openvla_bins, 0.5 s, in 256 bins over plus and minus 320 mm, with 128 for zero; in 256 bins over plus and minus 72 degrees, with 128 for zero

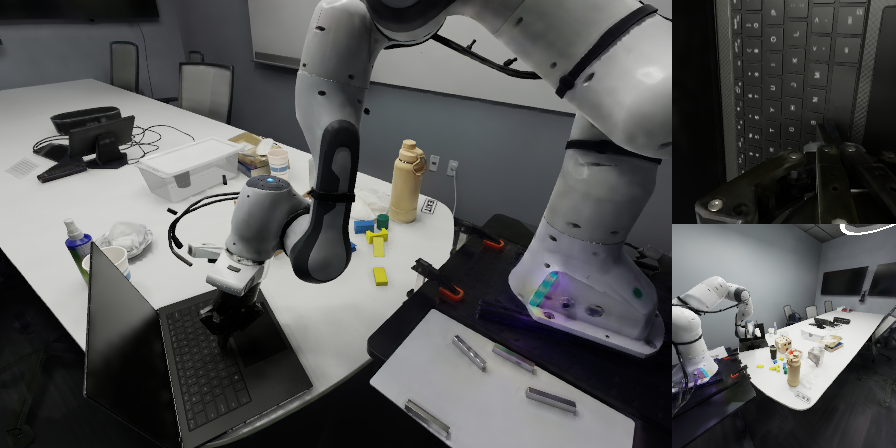R -225 233 674, -34 88 33, 78 6 63, 0. Camera 605, 1 -84 -54

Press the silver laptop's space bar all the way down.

128 128 128 128 128 128 1
